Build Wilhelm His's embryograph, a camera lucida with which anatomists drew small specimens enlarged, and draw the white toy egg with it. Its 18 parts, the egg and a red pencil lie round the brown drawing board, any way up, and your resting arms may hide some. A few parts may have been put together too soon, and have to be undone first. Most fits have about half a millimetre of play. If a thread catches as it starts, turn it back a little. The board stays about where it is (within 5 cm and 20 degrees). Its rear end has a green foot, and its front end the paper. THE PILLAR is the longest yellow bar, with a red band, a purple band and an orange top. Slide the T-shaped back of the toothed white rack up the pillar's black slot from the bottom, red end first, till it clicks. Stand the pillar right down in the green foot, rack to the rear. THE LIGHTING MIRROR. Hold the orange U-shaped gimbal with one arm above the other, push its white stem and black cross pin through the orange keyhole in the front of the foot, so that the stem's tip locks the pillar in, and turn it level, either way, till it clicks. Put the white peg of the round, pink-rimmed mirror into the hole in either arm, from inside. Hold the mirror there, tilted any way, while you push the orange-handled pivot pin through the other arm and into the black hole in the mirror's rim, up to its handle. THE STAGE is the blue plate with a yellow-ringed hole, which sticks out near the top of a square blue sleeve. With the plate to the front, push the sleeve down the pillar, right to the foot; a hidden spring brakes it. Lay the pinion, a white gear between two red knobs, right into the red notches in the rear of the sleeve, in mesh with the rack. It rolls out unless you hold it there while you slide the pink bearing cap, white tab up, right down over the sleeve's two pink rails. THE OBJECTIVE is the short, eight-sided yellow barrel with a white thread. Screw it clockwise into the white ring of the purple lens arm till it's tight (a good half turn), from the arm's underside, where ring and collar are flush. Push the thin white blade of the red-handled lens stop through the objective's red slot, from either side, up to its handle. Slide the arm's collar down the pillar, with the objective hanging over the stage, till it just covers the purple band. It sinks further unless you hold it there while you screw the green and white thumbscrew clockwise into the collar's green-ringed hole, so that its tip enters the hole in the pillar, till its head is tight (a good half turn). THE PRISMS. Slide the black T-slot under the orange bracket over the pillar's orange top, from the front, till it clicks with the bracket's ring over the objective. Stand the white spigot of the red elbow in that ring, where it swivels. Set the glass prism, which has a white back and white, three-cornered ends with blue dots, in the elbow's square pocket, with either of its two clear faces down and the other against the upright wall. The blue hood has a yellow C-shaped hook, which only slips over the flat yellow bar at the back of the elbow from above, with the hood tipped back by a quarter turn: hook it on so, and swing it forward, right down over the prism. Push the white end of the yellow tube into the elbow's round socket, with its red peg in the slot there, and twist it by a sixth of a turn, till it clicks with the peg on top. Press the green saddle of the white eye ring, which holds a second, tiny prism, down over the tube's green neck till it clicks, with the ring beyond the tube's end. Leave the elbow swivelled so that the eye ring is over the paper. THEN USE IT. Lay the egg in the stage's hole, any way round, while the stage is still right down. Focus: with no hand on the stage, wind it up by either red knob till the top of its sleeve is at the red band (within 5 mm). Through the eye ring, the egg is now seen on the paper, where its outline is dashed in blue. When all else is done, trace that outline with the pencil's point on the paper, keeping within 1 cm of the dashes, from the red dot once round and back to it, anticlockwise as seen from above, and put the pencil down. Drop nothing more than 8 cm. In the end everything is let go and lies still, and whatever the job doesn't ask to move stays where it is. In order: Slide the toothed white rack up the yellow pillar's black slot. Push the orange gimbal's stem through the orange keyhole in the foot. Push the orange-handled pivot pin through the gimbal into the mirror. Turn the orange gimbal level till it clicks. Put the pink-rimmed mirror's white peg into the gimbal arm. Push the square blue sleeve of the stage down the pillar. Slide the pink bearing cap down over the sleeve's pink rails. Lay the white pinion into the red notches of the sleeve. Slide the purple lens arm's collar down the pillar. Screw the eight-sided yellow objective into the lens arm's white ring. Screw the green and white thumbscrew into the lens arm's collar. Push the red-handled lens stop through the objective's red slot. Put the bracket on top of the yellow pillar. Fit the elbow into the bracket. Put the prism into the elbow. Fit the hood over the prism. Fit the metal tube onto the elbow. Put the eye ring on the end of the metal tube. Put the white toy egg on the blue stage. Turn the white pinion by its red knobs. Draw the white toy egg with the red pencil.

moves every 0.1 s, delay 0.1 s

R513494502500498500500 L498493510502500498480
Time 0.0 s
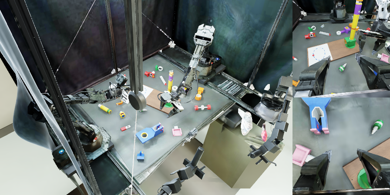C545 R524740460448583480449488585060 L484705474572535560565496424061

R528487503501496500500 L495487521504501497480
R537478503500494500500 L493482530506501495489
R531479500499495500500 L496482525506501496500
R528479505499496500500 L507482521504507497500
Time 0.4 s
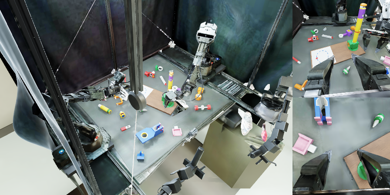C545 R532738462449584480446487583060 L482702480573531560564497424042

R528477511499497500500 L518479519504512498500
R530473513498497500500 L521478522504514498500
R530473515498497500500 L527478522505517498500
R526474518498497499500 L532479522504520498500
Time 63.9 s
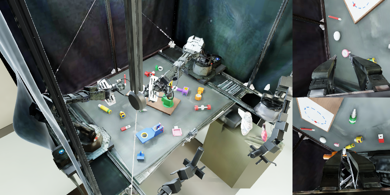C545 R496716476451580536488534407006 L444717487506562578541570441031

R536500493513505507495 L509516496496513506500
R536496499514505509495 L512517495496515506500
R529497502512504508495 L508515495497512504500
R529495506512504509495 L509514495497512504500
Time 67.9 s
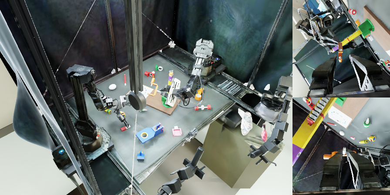C545 R518709476442555560468552421006 L492710467598501522487583554031

L504494503504498498500
L501495502503498498500
L499496501
L498496500
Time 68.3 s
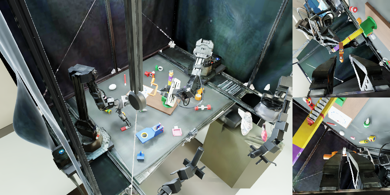C545 R518709476442555560468552421006 L494710468597499523488582557031

L499496500
L499496499
L499497499
L498498498
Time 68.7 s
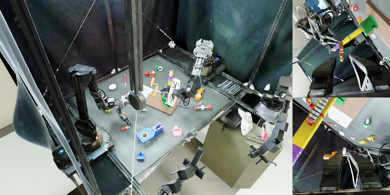C545 R518709476442555560468552421006 L494709469597498523488581557031

L499499498
hold
hold
hold
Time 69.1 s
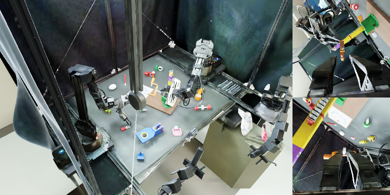C545 R518709476442555560468552421006 L493708469597497524488581558031

hold
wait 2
L510501499500501501494
L519501499500501501494
L520501498
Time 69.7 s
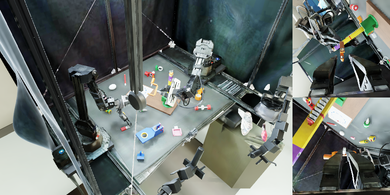C545 R518709476442555560468552421006 L495709468597498524488581557027

L517499504
L514499510
L513499511
L512499508
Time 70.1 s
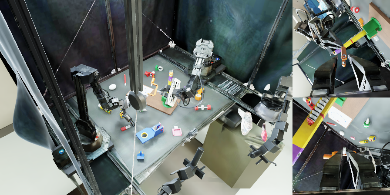C545 R518709476442555560468552421006 L500709468597499523488581557025

L511499507
L508499506
L507499507
L507498509500499499500
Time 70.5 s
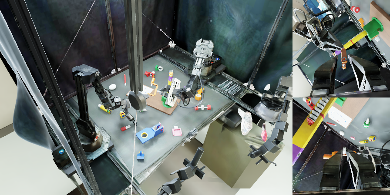C545 R518709476442555560468552421006 L503709469597499523487581558025

L509498509
L507498507
L505499506
L503498506
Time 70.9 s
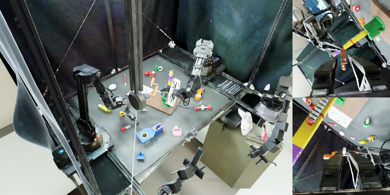C545 R518709476442555560468552421006 L505709470597499523487581558025

L502499505
L502499505
L503499504
L502499503
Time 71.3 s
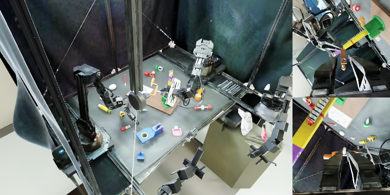C545 R518709476442555560468552421006 L505709471597499523487581558025

L501499502
hold
hold
hold
